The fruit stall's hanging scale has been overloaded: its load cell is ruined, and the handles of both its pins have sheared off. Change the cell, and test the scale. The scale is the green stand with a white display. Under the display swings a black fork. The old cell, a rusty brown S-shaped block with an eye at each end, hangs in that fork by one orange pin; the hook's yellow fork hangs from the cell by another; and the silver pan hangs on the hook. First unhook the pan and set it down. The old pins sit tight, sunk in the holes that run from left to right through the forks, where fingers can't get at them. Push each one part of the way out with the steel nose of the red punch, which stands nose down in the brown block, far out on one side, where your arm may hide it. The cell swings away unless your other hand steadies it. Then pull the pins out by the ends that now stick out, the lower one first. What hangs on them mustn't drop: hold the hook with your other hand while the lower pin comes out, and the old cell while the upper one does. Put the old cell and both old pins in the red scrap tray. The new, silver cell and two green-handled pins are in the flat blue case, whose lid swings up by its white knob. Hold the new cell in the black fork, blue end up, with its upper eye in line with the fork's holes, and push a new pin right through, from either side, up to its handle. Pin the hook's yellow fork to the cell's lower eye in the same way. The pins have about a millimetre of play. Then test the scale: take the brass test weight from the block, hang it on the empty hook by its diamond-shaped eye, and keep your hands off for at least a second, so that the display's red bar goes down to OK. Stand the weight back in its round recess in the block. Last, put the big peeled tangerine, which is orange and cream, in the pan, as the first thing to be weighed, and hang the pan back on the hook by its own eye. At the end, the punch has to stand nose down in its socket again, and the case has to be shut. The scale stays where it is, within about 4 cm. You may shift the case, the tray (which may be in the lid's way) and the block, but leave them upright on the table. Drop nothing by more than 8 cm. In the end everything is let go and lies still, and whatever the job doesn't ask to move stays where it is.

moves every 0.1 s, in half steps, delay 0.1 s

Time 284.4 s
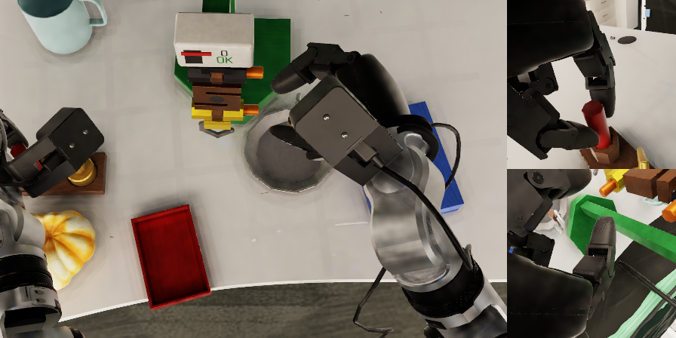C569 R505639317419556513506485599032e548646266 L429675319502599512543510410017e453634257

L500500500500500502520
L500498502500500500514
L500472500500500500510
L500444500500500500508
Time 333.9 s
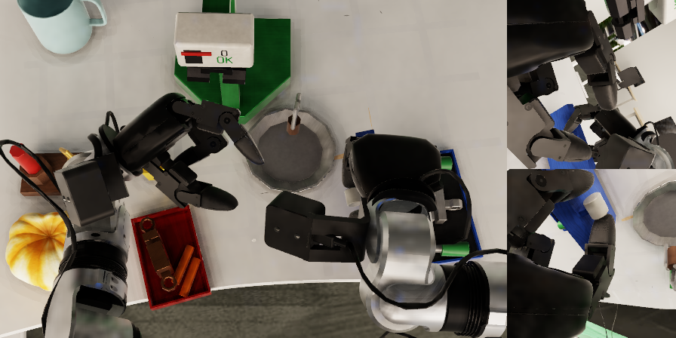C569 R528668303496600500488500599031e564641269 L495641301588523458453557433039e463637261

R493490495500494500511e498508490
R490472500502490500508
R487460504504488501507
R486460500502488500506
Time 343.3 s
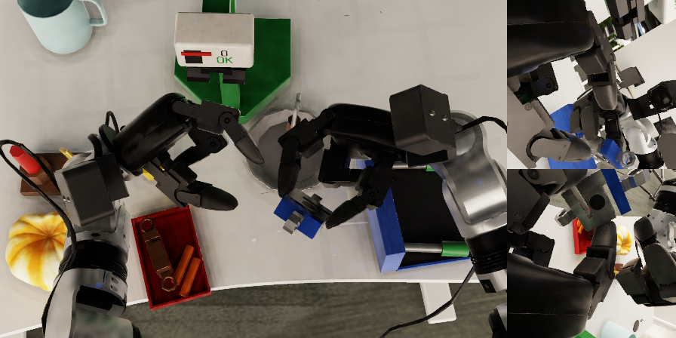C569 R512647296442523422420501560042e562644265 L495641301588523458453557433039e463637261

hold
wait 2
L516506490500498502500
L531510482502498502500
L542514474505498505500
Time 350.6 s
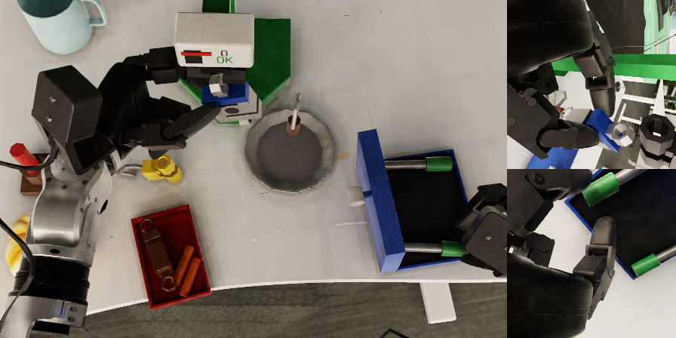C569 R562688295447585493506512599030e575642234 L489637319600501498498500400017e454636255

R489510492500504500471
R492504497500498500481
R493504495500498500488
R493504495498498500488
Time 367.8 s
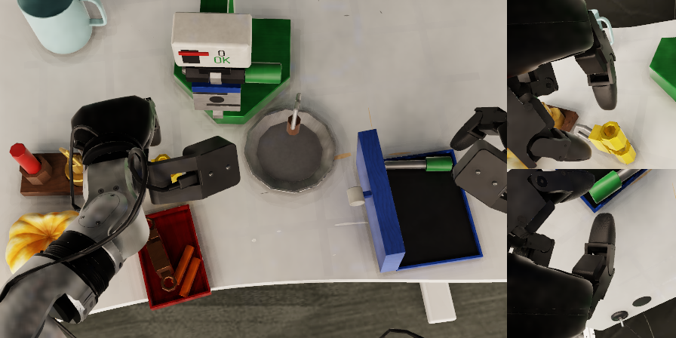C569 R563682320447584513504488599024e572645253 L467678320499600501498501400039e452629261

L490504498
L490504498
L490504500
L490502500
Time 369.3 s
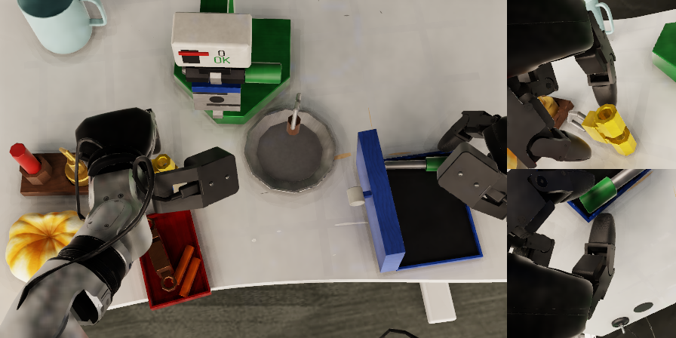C569 R559689322447584514507488599019e569645255 L466687320497600502500502400030e456632262

R492508497498498498482 L498504498498498500472
R492506497498498498488 L500504498498500500487
R492506497498498498488 L502504498498500498487
R492506497498498500488 L502504498498500498487
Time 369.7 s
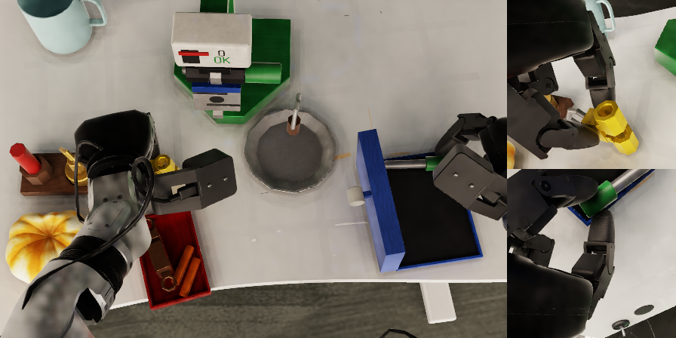C569 R559689322447584514507487599015e569645256 L465687320497600502500502400017e456632262

R498478498 L502476498
R507450497 L502448498
R512410502 L506420499501500496490
R516382513508500503490 L512406504503502490490
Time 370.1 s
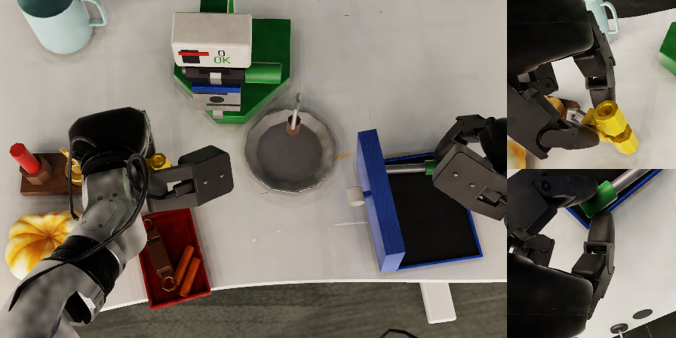C569 R560684320449585510504491599015e570645254 L464681319497600500501500400017e453630261

R512382512509502505490 L518420503503502480490
R509392509507502507490 L520438503502502472490
R507402505507502507490 L520452503503502468490
R495406503507502507490 L518462503503502466490
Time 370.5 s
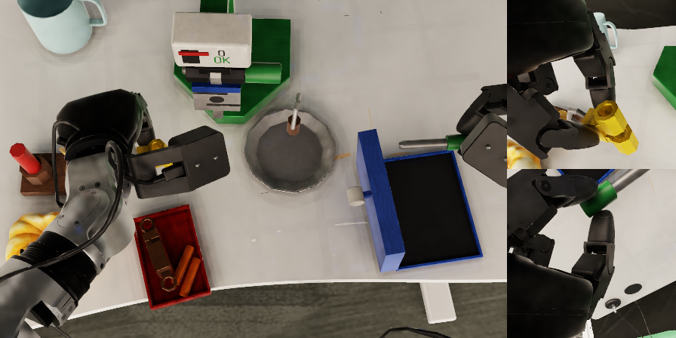C569 R561666321447584512505489599015e573644252 L467671318509600499500499400017e448626259

R481406503509502507490 L518470501503502466490
R473414502507502507490 L518472503503502466490
R458432500507504505490 L516472504503502468490
R440452495506504503490 L516474504503502468490
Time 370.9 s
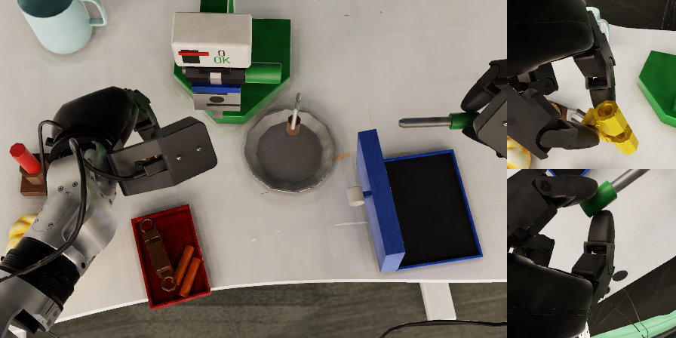C569 R556653321442580514505486599015e573644254 L470668318527596499499499400017e446626257

R428466493506504501490 L512476502503502468490
R424472492506502501490 L512476502503502466490
R422474492506502501490 L512474504505500466490
R422476492 L512474504503500466490
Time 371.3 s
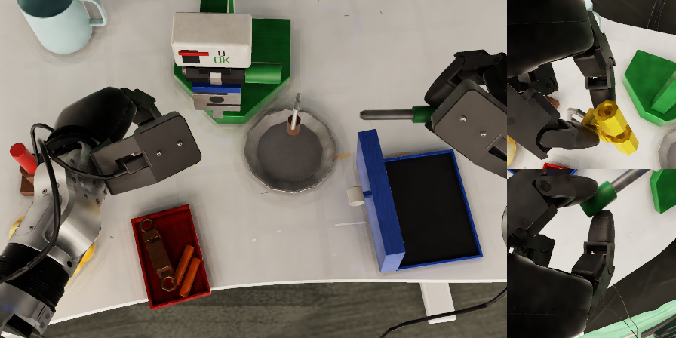C569 R542648320441579516506485599015e568645258 L472666317544590498498498400017e446627256

R422478492506504501490 L514474504503502466490
R421480490506504501490 L514474502503502466490
R423482490 L516474502503502466490
R427486491 L516472502504500462490
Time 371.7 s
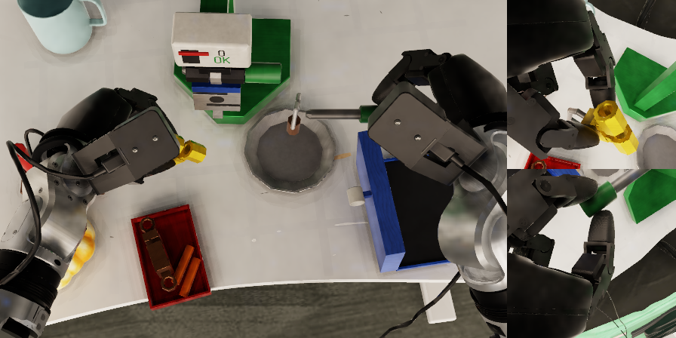C569 R528645318440578518507483598015e561646263 L474664316559581496497498400017e446628254

R433492490 L518470503504502458490
R453498493 L514474502505500466490
R478500497 L517468505505500468490
R496498501 L521464507503500468490
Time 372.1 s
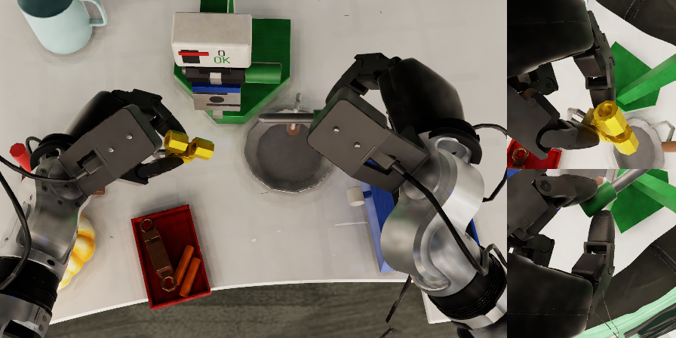C569 R519644317440578518507483598015e556645266 L477662316573568496496498400017e447630254

R500496502 L521466509503502470490
R499494504e487506492 L515468510503500482490
R499494504e485508492 L512470512505500491490
R501494504 L512470514505500495490
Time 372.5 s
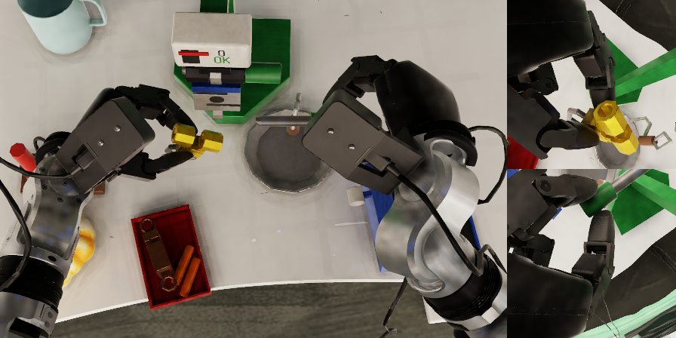C569 R518644317440578518507483598015e555646266 L480659317580559495495498400017e448631255

R505496505 L512470514505500495490
L514472512505500495490
L514472512505500495490
L512472512505500495490
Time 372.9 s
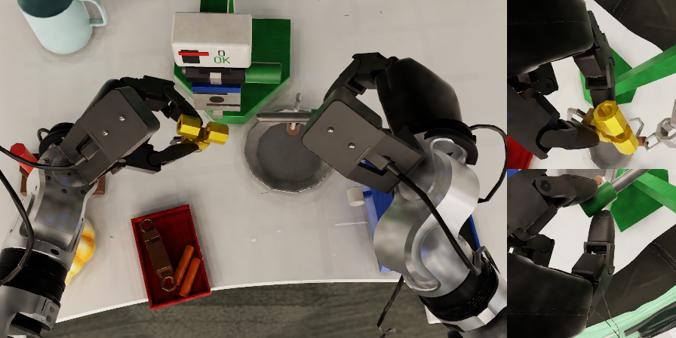C569 R519644317441578520508481598015e554646266 L482656318581559495496498400017e448630256

L509476509505500497490
L505480507505500497490
L505482507507500497490
L503482507507500497490
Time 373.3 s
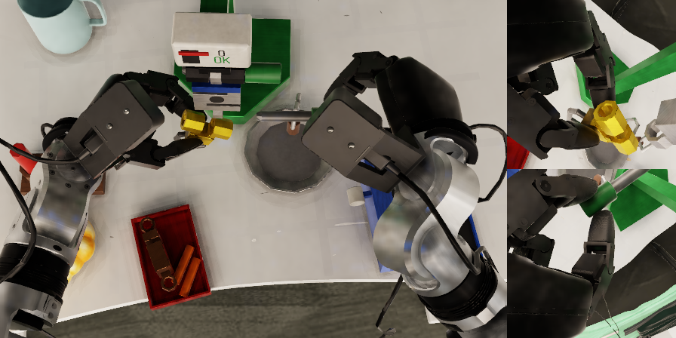C569 R519643317441578520508481598015e553646265 L482656319581559495496498400017e448630256

L503482505507500497490
L505482505505502497490
L501486504
L497492504e504506499
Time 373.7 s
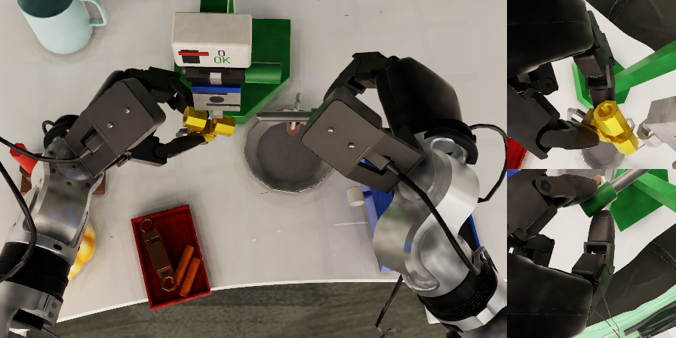C569 R519643317441578520508482598015e553646265 L483654319581558496495500400017e449630256

L498498502e505508497
hold
L498506498
L500506498
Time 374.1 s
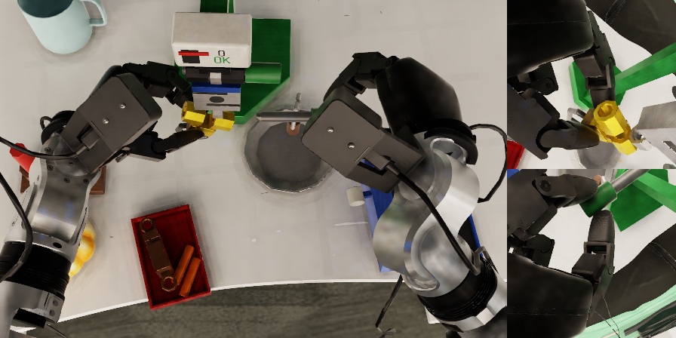C569 R519643317441578519508482598015e553646265 L483653320582557496495500400017e449630256

L500504498
hold
hold
hold
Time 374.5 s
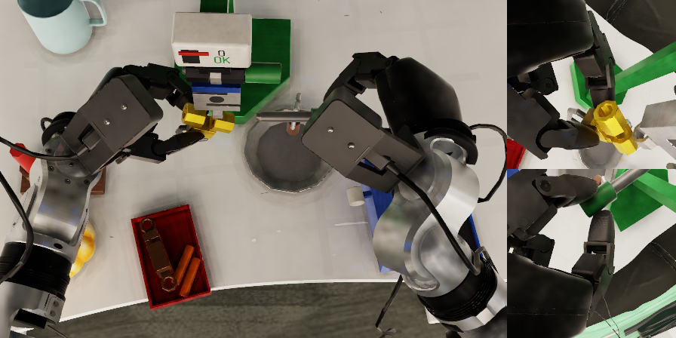C569 R519643317441578519508482598015e553646265 L483653319582558496495500400017e449630256

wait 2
R502498498500502500490 L502498500500498500490
R504496499500504498490 L504498499
R506494499501506496490 L506496499500496500490
R504492499501504496490 L506494501
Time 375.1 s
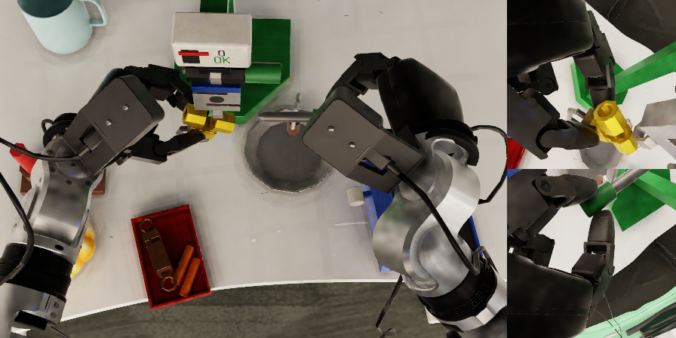C569 R519643317442579520510482598015e553646266 L483653319582558497496499400017e449631256

R504490499501504496490e490500502 L508496501500498498490
R506492499501506496490e486502500 L510498500501498496490
R508490501501506494490 L514498500501500492490
R512492504501508494490 L516498498500500490490
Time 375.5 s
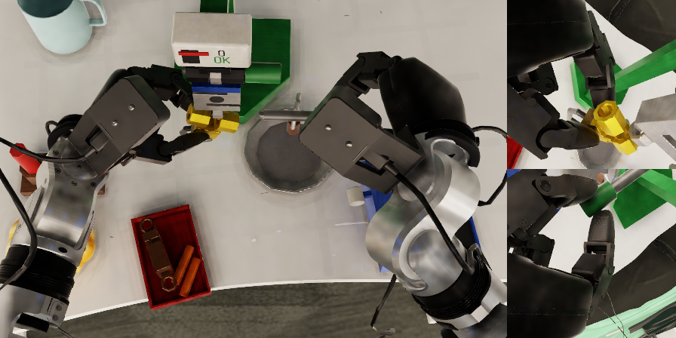C569 R520642317444580521511482598015e552646266 L485653319582557497497499400017e450631256

R506494503 L516496500500500484490
Re485506492 L512498500499498478490
Re483508489 L512498502500500472490
L512496502498500471490
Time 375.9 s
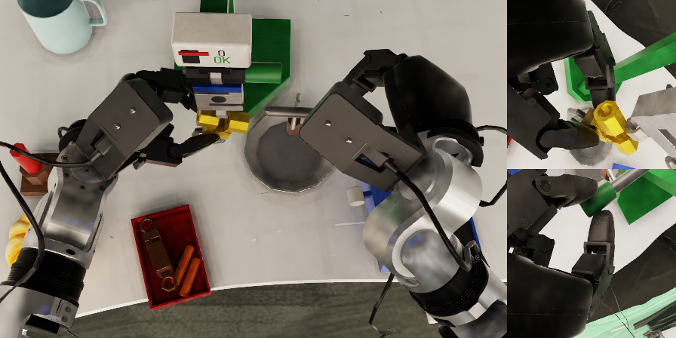C569 R520642317445580522513482598015e551646267 L488654319588548497498499400017e451633256

R504498503 L510494502500500472490
L508492499500500472490
L508490499500500472490
L510488500500500472490
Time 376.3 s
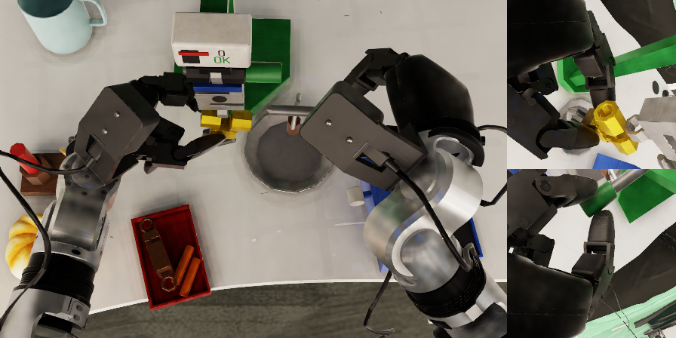C569 R521641317446581523514481597015e550646266 L489654319594533497498498400017e454635256

L506486501501500478490
L504484503502500484490
R496500499 L500484502502500486490
R492500501 L502480500502502486490
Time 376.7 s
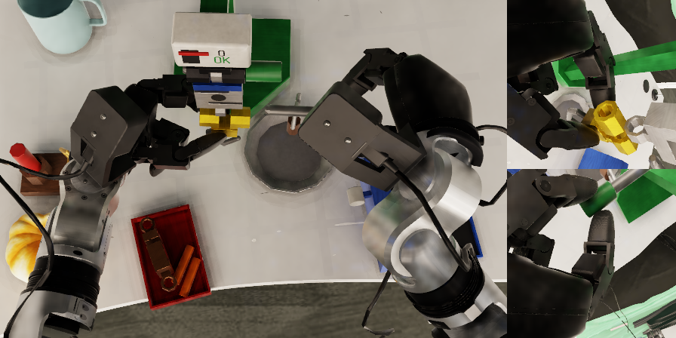C569 R521641317446581523514481597015e549646266 L489653319597525498499496400017e455636255

R488500500e481504495 L502478500503502490490
R486500500e481504495 L502476502505502495490
R500500500 L500500500500500500490
R500500500 L500500500
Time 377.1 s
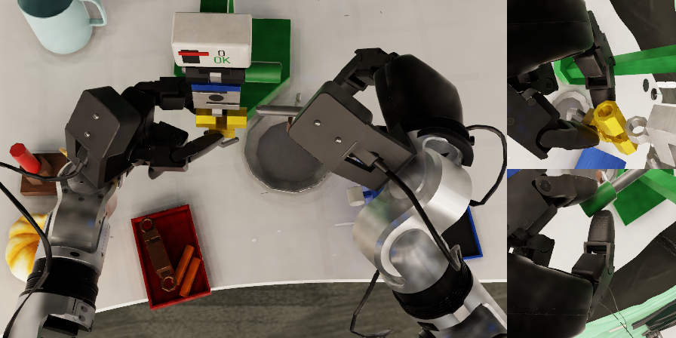C569 R519641317446581523514481597015e547646265 L488653319597523498499494400017e455636255

R496500497
R494498497
R496500499 L504496501
L504496499
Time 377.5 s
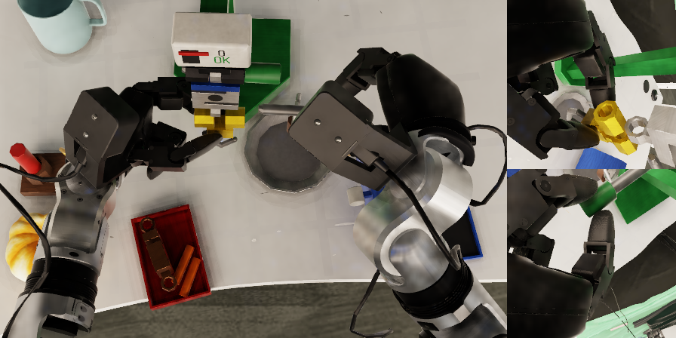C569 R519641317446581523514481597015e547646265 L488653319597523498500495400017e455636255

R502500500 L500504500501502506490
R508500501 L496512499502502512490
R508500499 L488510502504502525490
R504500499 L479508503507502535490
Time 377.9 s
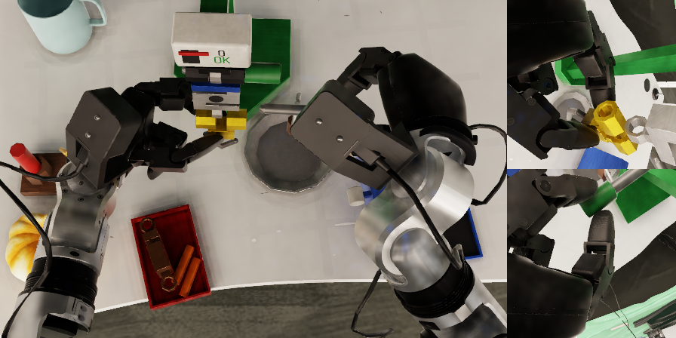C569 R520641317446581524514481597015e548646265 L488654319596527498499496400017e454636255

L484504502504502529490
L490504500502502527490
L488504500502502527490
L484502502503502531490
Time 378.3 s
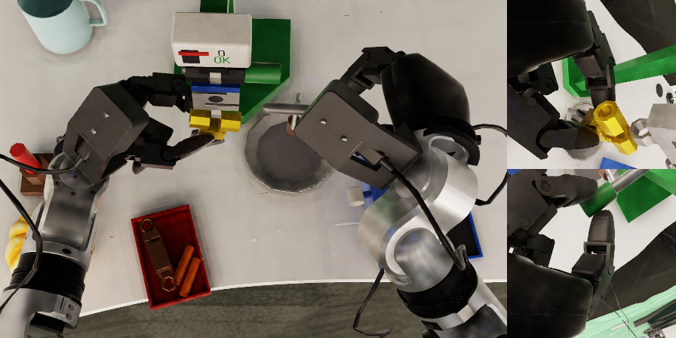C569 R520641317446581524514481597015e548646265 L485654319590543497498499400017e452633256

L484502502503502531490
L484504502503502533490
L486504502502500525490
L490504500502498514490
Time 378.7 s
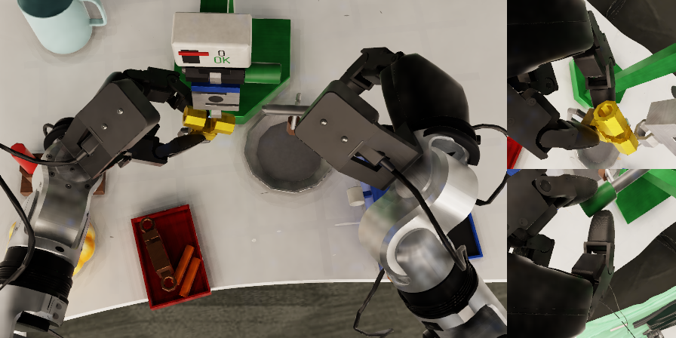C569 R520641317446581523513481597015e548646265 L483654319582557497496500400017e449631256

L494502501501498506490
L494500501
L494504501
L492502501
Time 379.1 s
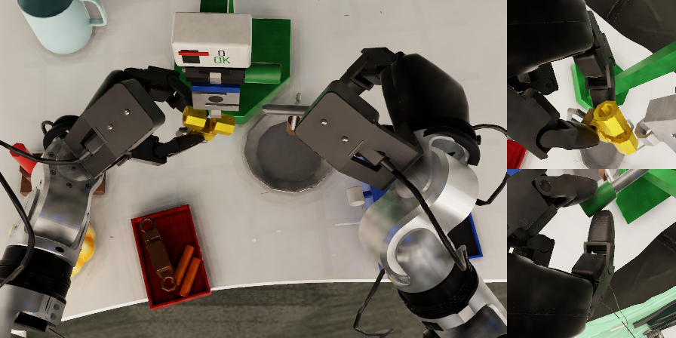C569 R520641317446581523514481597015e548646265 L483654319581559497496501400017e449631256

L494502501
L496502501
hold
hold
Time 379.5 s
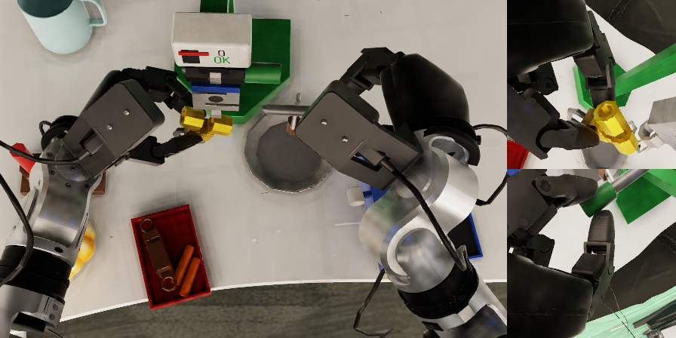C569 R520641317446581523514481597015e548646265 L482654319580560497496501400017e449630256

L498496502
L498492502498498498490
R502500500 L497490504
L499486504496498497490
R502500498 L502488502
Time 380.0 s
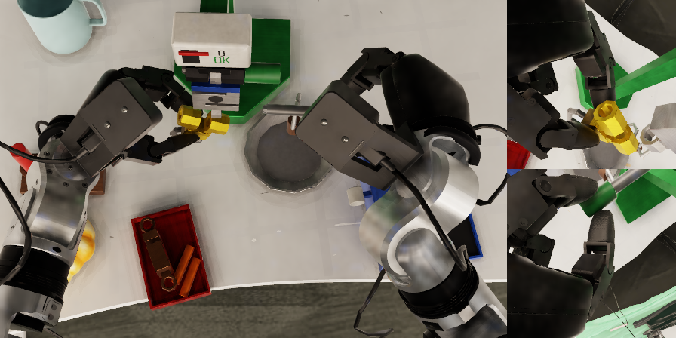C569 R520641317446581523514481597015e548646265 L481654320580560498498499400017e449630256

L502490500
L502492500
L502494500
L506494501
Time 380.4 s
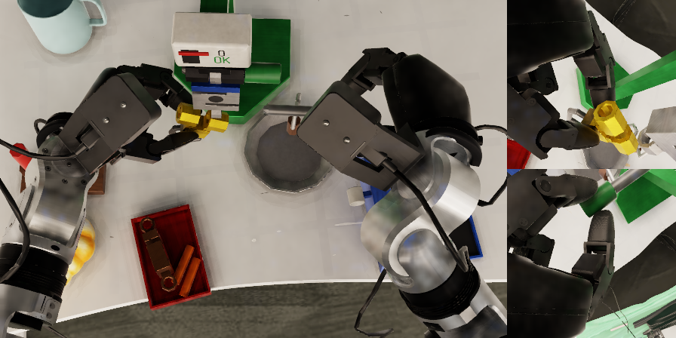C569 R521641317446581523513481597015e549647265 L481653320580560498498498400017e448630256

L510492500
L512492500
L514492500
L514496500501502496490
L518498499501502492490
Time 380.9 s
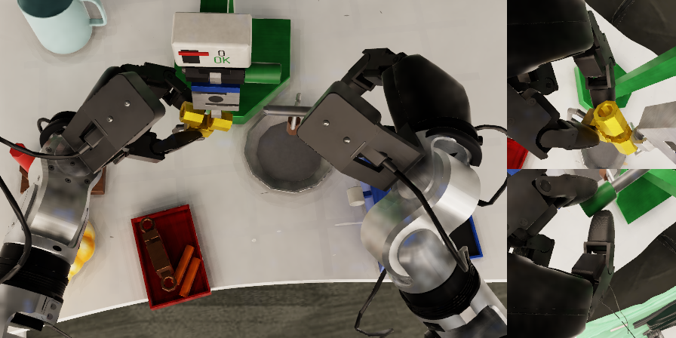C569 R520641317446581523513481597015e549647265 L483653320580560498498498400017e449630256

L520498499502502490490
L518500499502502490490
L516500498500500484490
L516500498500500476490
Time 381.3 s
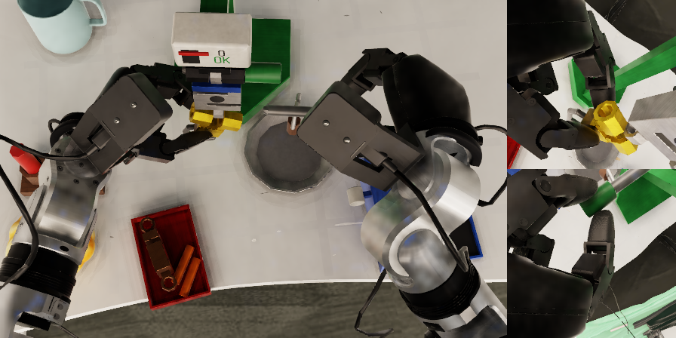C569 R521641317446581523513481597015e549647265 L486653319583555497497499400017e450631256

L514498500498500471490
L514498498499502469490
L512496498498502471490
L512494498500502472490
